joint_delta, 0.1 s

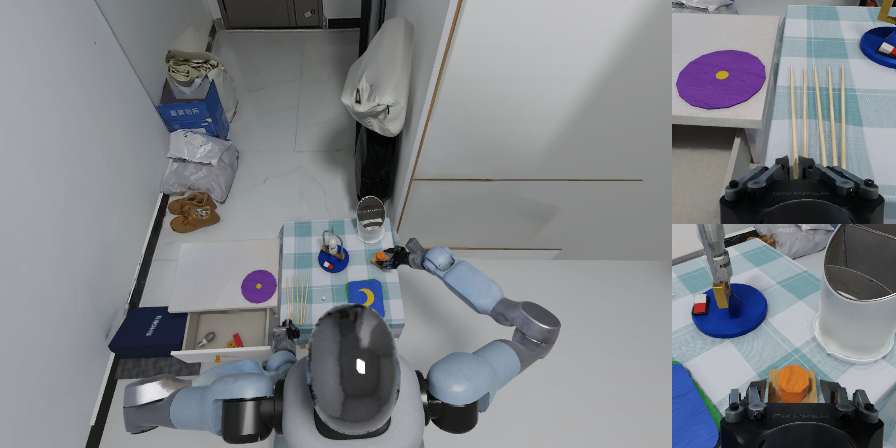R joints -13 36 -42 83 51 -20 -21, 569 -175 43, 45 55 -71, 77 -63 0, 60. L joints 48 -31 46 -125 -68 -6 -68, 337 201 17, 71 5 -70, 7 -100 0, 12. Camera -81 20 1327, 54 -1 -84, -5 -100 -2

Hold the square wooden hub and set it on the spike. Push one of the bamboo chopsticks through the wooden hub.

R500500500500500500500501 L501499501503501499503499
